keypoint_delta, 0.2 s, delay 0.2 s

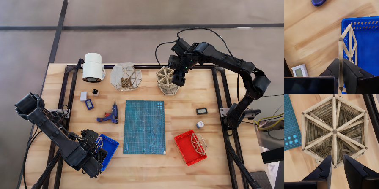R 169 883 526, -33 94 9, 30 1 95, 15. L -247 926 169, -1 93 35, 88 18 -45, 4. Camera 1054, 0 91 42, 100 0 0

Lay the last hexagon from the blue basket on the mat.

R500500500499500496501500504 L517447498514502484523506483
